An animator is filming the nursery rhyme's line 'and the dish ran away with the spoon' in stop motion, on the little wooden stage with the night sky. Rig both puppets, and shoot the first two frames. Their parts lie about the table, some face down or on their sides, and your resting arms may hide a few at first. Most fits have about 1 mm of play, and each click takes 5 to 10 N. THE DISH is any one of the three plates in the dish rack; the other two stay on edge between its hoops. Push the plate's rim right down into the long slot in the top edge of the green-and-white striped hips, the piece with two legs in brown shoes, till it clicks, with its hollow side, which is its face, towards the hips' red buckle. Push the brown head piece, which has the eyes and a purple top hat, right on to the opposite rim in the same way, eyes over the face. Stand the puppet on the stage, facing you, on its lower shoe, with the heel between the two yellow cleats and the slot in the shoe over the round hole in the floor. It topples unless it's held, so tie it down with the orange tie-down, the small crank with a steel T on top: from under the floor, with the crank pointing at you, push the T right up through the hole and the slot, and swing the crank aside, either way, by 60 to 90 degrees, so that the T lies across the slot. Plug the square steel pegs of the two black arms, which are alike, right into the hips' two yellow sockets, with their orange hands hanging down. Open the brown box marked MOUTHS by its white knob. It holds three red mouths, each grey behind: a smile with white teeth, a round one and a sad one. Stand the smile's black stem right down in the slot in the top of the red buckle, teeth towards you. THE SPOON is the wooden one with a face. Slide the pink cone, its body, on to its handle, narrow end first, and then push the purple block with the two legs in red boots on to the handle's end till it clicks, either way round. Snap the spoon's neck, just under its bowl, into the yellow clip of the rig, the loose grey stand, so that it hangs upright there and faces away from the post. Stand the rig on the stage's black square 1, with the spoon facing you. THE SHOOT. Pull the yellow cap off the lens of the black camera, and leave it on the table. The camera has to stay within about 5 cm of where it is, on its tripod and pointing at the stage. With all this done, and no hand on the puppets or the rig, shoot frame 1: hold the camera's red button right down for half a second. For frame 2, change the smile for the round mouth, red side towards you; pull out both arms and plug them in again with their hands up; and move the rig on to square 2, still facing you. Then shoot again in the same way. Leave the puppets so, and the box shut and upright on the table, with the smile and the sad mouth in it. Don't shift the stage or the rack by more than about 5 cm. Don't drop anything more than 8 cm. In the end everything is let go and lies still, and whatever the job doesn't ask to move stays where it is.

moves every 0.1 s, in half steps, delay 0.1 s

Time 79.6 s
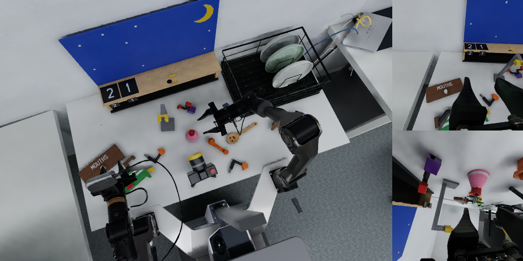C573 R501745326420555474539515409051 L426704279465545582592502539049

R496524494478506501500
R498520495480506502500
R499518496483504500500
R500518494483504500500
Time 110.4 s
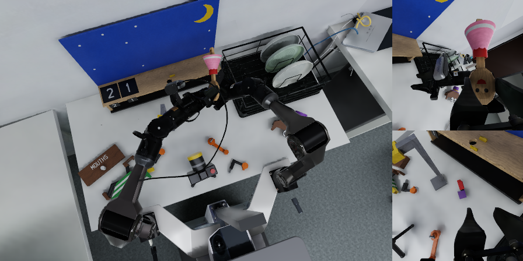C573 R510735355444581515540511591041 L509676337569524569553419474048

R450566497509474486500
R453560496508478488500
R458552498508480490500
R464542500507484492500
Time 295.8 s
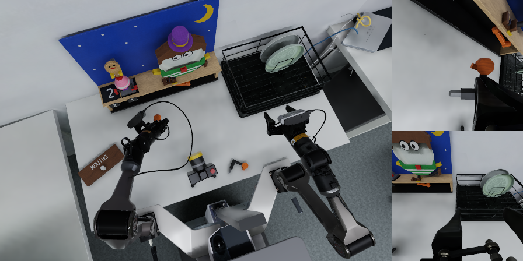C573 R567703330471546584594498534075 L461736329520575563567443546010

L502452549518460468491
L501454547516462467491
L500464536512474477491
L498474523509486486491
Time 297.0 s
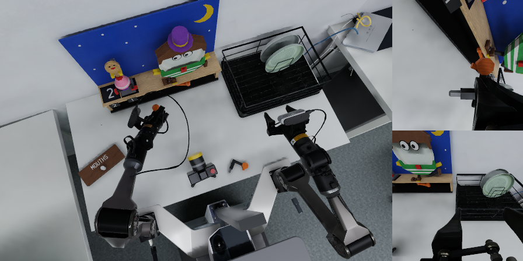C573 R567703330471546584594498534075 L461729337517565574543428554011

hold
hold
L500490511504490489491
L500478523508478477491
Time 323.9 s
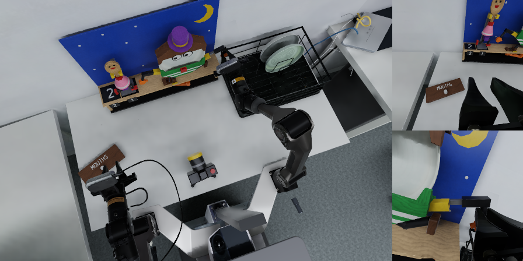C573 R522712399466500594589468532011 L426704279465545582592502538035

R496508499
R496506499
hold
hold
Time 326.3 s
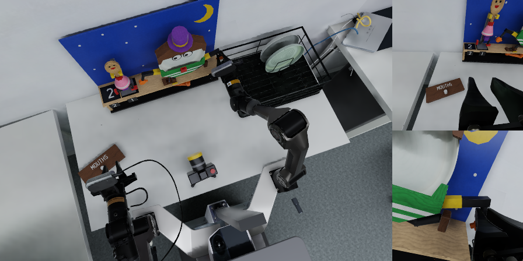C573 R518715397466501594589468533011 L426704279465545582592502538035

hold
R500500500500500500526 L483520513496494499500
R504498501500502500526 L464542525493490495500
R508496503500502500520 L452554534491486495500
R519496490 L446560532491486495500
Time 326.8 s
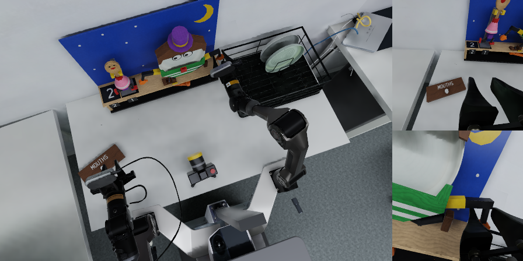C573 R517715397465501593588467534034 L423708281463548579591502541035

R526496473 L450562529493486495500
R532496463 L451562525493486495500
R539480456495502507500 L452566517494484494500
R541466455492500510500 L449570512494482494500
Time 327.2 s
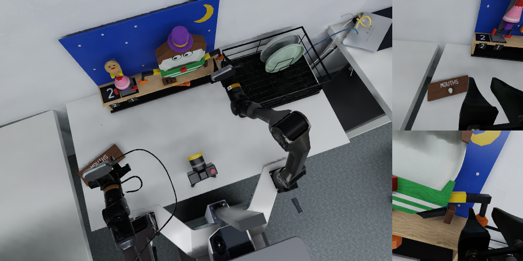C573 R519715391464502593587466534035 L415720285458554573587502549035

R542460458490498511500 L452570509493484495500
R547456457483496513500 L454572503493484495500
R552454455476494513500 L456574497493484495500
R556452456476492513500 L460572494493484495500
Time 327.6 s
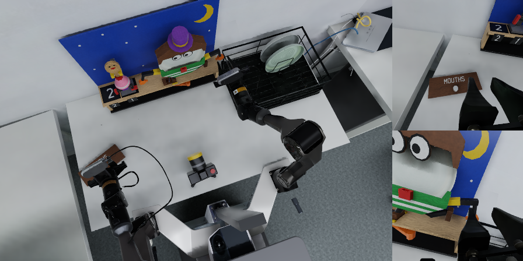C573 R522708384461505592588472539035 L409731286455559567584501555035

R560458449475494510500 L464574487492486493500
R562466443476494508500 L468576482492486493500
R560474443475496506500 L471574479492486493500
R564482440475498504500 L478566478494486494500
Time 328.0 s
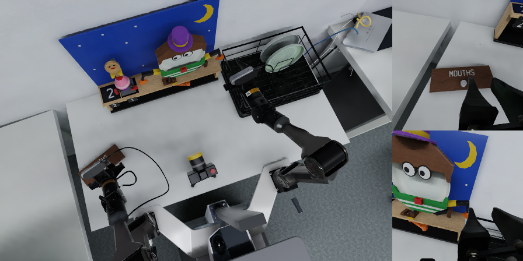C573 R530698374455514588587483546035 L403746283453566559578501562035

R565488436476500502500 L481560474494488494500
R565494436478502503500 L483556475496488494500
R566500434478504501500 L487536483498492495500
R568506433478506501500 L493518491
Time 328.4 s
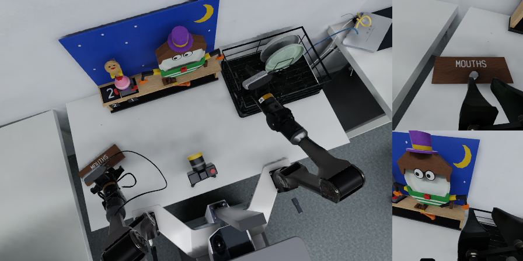C573 R537695365454521586586489549035 L401754280452569554575500566035

R568510433479508499500 L497506497
R568516433479510499500 L499504497
R569522431477510498500 L497504497
R566524432479512499500 L499504497
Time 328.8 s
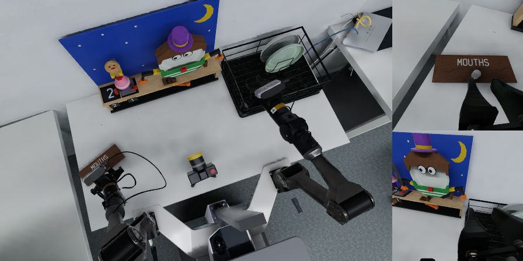C573 R546694354455529585587493548035 L401755279452569554575500566035

R566530432480514497500
R566534434480516497500
R564536440482516498500
R549530458485514499500
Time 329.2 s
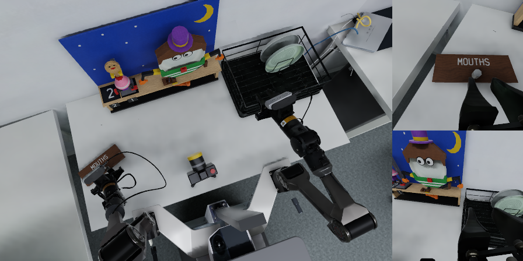C573 R555697343460537584589496545035 L401755279452569554575500567035

R542528464488512498500
R539524467489512500500
R538526471489512500500
R535524474489512500500
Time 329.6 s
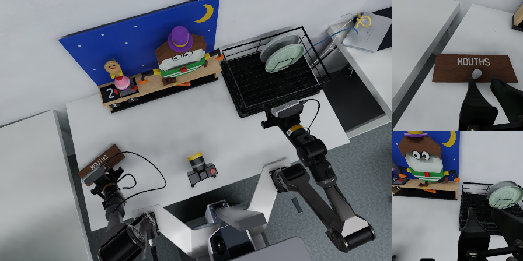C573 R561699336464541584591496541035 L401755279452570554575500567035

R527522478491510501500
R524520481491510501500
R520520484493508502500
R520518484494508500500
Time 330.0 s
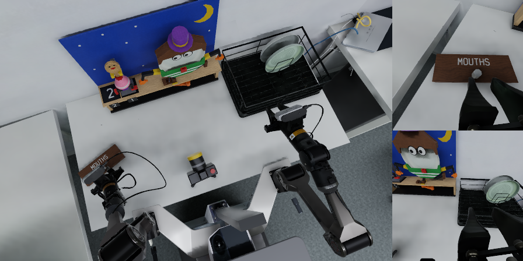C573 R564701333467544583592498538035 L401755279452570554574500567035

R520518484494508500500
R522518486494508500500
R518516491496508501500
R515514495496506501500
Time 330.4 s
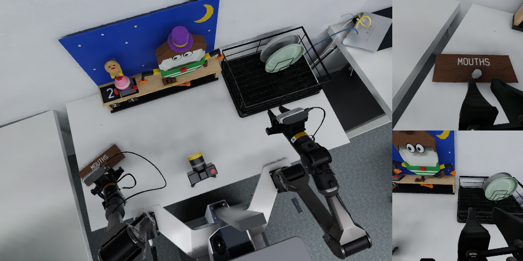C573 R566701331468545583593497537035 L401755279452570554574500567035

R510512497497506503500
R510510497497506503500
R510510497497506503500
R509508499497506503500
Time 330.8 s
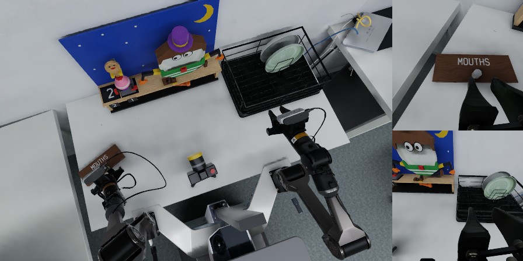C573 R566702331469546583593497536035 L401755279452570554574500567035

R507508498
R504506499
R503504499
hold
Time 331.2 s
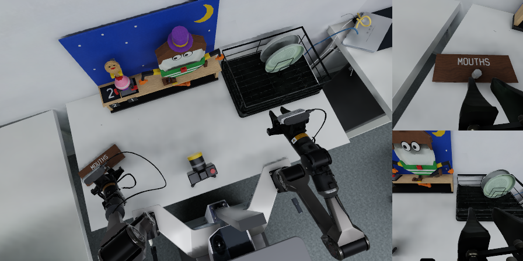C573 R567703331470546583594499535035 L401755279452570554574500567035

hold
hold
L491508507
L485514514501498503500
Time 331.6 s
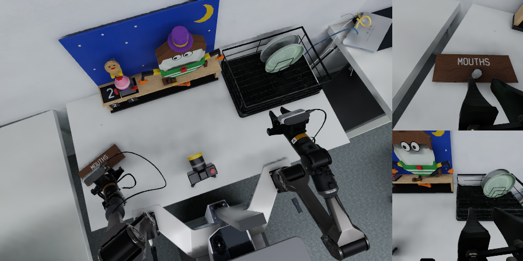C573 R567703330470546583594499534035 L401755279452570553574500567035

L481516519
L480508521
L485502520
L487500519
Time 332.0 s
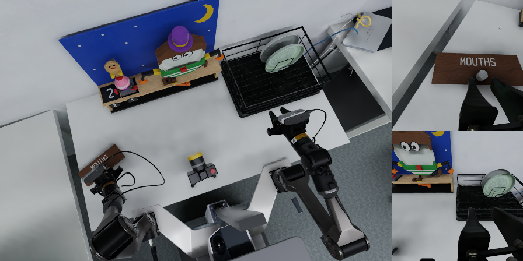C573 R567703330470546583594499534035 L399759280451570552573501568035

L489502519
L489504519
L487504519
L490502518
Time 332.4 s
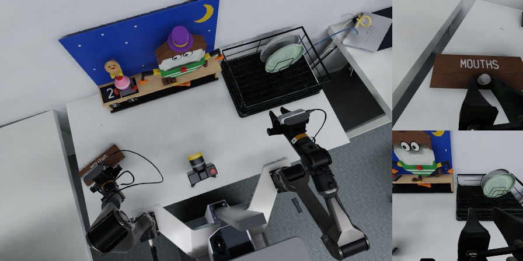C573 R567703330470546583594499534035 L397761282451570552573500568035

L493498514
L496494511
L497494509
L497494509
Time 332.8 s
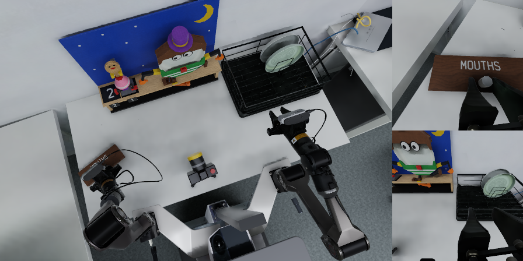C573 R567703330470546583594499534035 L396761283451570552573500568035

L497494509
L499494508
L500496506
hold
hold
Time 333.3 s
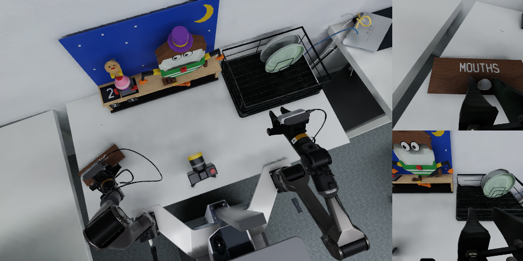C573 R567703330470546583594499534035 L396761283451569553573500568035

hold
hold
L500500500500500500465
L500500500500500500465
L500500500500500500480
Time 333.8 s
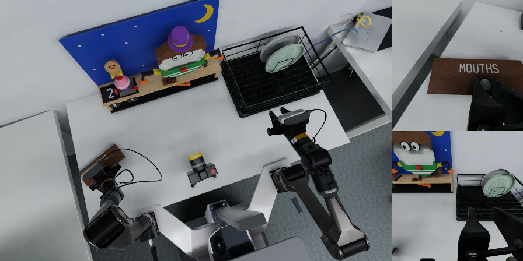C573 R567703330470546583594499534035 L396761284451569553574500568016

L501500498500500500485
L501500498500500500485
L501500498500500500485
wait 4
L499496502491500490490
L499490504481500481490
L499488504478500479490
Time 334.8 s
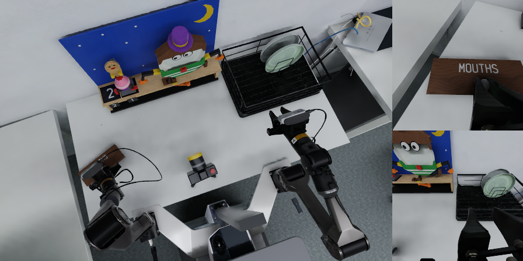C573 R567703330470546583594499534035 L396760284453572551574500568016

L499490502479500480490
L498492499482498485490
L498492499485498488490
L498494499485498488490
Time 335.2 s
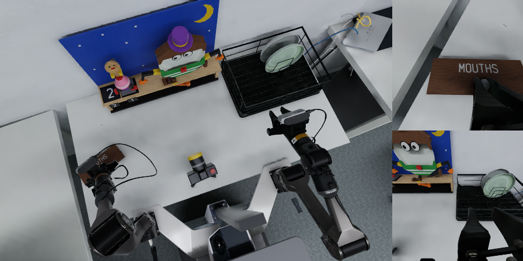C573 R567703330470546583594499534035 L395758284460581543574500568016

L497494501486500487490
L497490503478500479490
L495486507471502473490
L495484507466500469490
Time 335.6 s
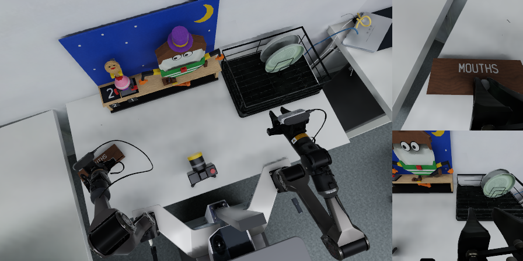C573 R567703330470546583594499534035 L395757285468588534573501568016

L495484507467502467490
L495486509467500467490
L495486509466502469490
L495486509464500468490
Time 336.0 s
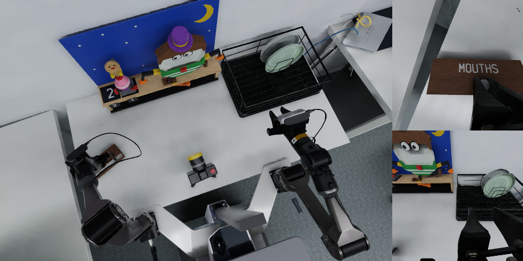C573 R567703330470546583594499534035 L394754286482597519574500568016

L493486508465500467490
L496490505476500477490
L500494500488500487490
L503498499495500496490
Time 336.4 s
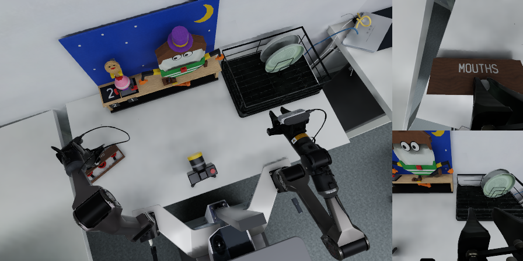C573 R567703330470546583594499534035 L392753288497600503574500568016

L503498499
L503498499
hold
hold
hold
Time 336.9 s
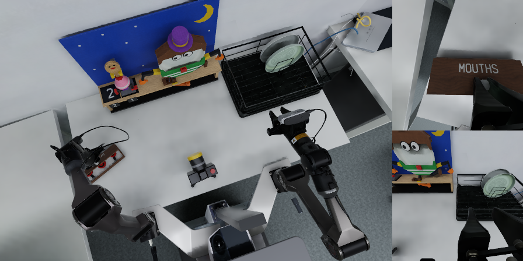C573 R567703330470546583594499534035 L392752288497600502574500568016

hold
hold
L500500500500500500521
L500500500502500501521
L505474493502500501517
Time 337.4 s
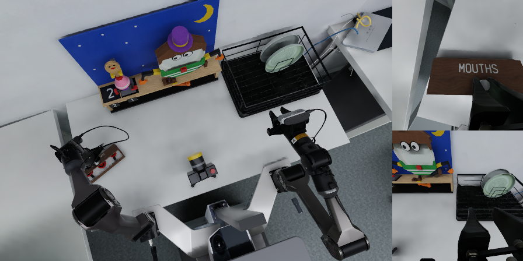C573 R567703330470546583594499534035 L392752288497600502574500568034

L511450487
L534434463505500504500
L551430444508500507500
L562454431513500511500
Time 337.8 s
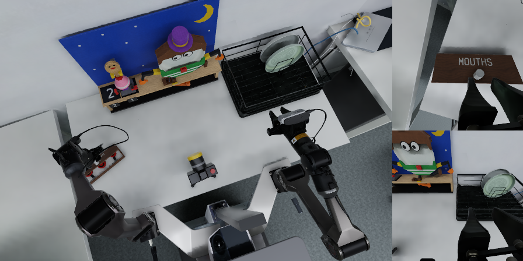C573 R567703330470546583594499534035 L395742285494600506574500568036

L566478428515500512500
L561496435516500514500
L533530465522500521500
L509562493531500526500
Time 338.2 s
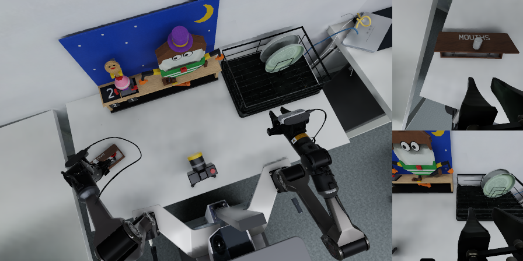C573 R567703330470546583594499534035 L406740273488598513574500567036

L495554507525500519500
L479552524521500518500
L467550539518498515500
L468548537515498512500
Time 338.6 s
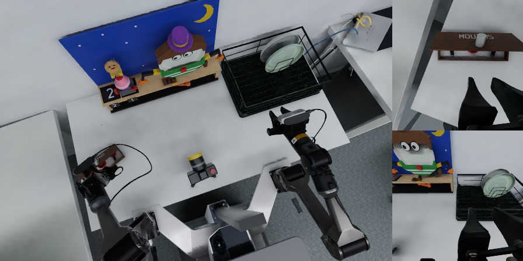C573 R567703330470546583594499534035 L404749275478594524574501567036

L470546536512498508500
L471540534509498505500
L470520536507498505500
L470500536506498502500
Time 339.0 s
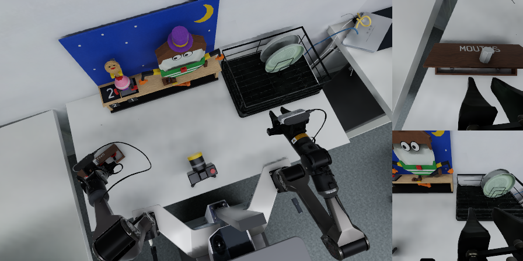C573 R567703330470546583594499534035 L399756280474593527574501567036

L470478536
L471470534
L474472531
L474472533
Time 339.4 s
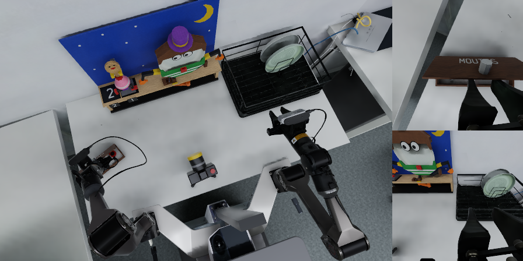C573 R567703330470546583594499534035 L394751286473592529574501567036

L474478533
L474486531
L478492526
L485496518
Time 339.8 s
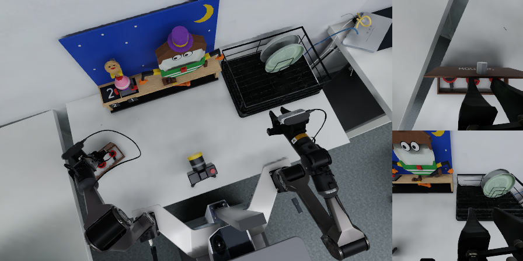C573 R567703330470546583594499534035 L390748290474592529574501567036

L488498515
L488500515
L486500516
L486500516
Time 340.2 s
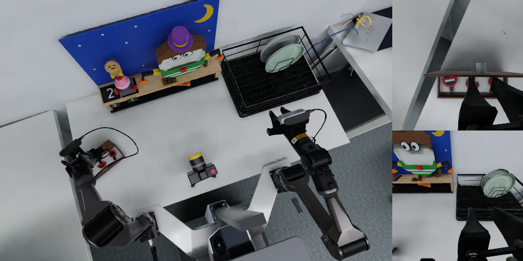C573 R567703330470546583594499534035 L389748292474592528574500567036

L486500516
L488500515
L492502512
L495502507
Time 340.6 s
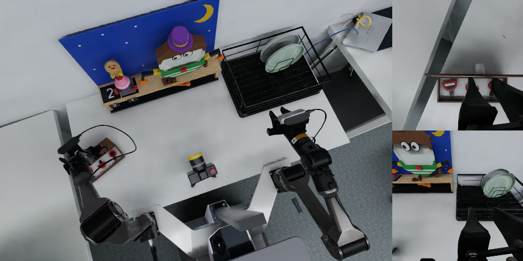C573 R567703330470546583594499534035 L387748294474592528574500567036

L498502506
L499502504
L499502504
L499502504
L499502504
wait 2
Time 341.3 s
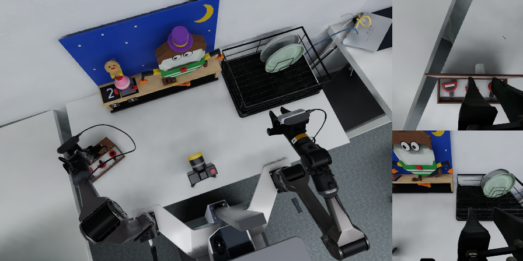C573 R567703330470546583594499534035 L386748294474592528574500567036

hold
hold
hold
L515494482502500501540
L528492468500500500540
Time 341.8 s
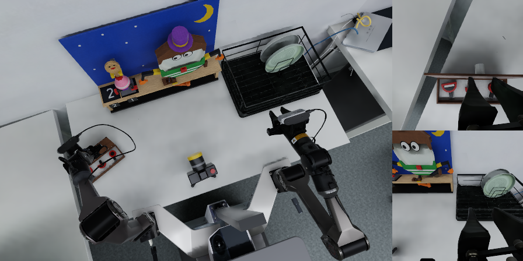C573 R567703330470546583594499534035 L387748295474592529574500568050

L535490461500500500540
L532500463493500495521
L529510466490500492508
L526516467487500489500
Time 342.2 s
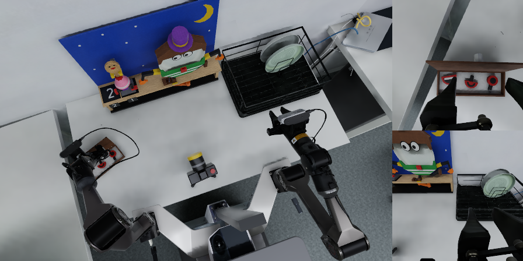C573 R567703330470546583594499534035 L391747290474592529573499568090

L526516469486500491500
L523514470488502492500
L523514472488502492500
L520512473488502492500
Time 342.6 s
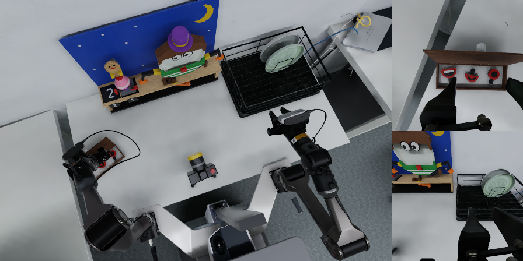C573 R567703330470546583594499534035 L393749288478594525573499569090

L520512473488502492500
L519512475489502494500
L516510478491502495500
L513506481492502497500
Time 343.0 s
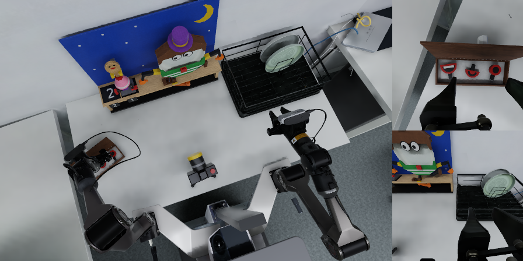C573 R567703330470546583594499534035 L395750286481596522573499569090

L510504484492502497500
L510504484492502497500
L509502486494502498500
L507502486494502498500
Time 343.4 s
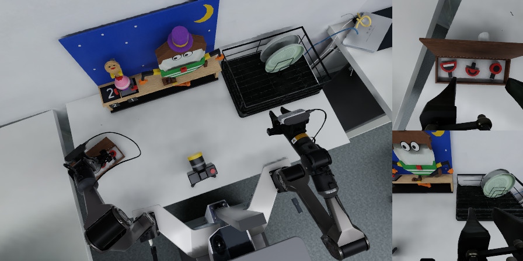C573 R567703330470546583594499534035 L395750285481596522572499569090

L507502487
L505502491
L501500496
hold
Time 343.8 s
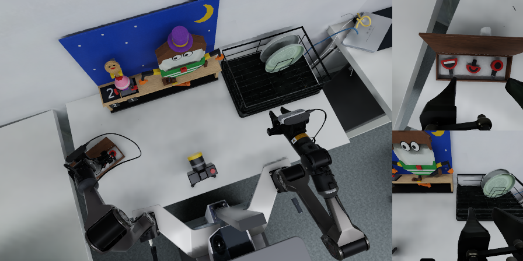C573 R567703330470546583594499534035 L396751284482596519573500568090

hold
hold
hold
L485504488494494494460
L471508475486486485460
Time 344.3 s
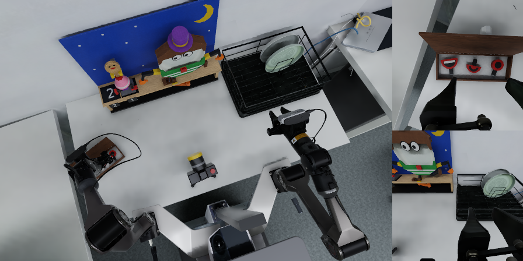C573 R567703330470546583594499534035 L396751283483597519573500569076

L461512467481484481460
L463512468483484481477
L469512472487486483489
L481508483491492488500
